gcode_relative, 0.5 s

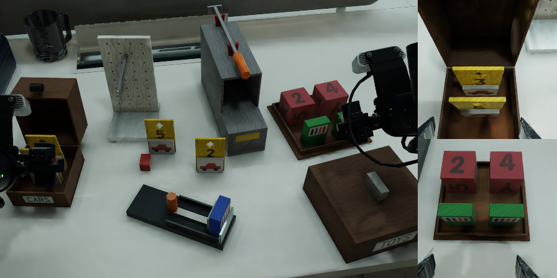R 417 -261 121, 69 12 -71, 17 -99 -1, 59. L 420 269 105, 75 -14 -64, -18 -98 1, 64. Camera -37 54 602, 67 -10 -73, -14 -99 0

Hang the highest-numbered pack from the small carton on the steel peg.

T1 G91 G1 X0.0 Y0.0 Z0.0 A0.0 B0.0 C0.0 S59.7
T2 G91 G1 X18.2 Y-2.0 Z-18.8 A0.0 B0.2 C0.2 S64.4
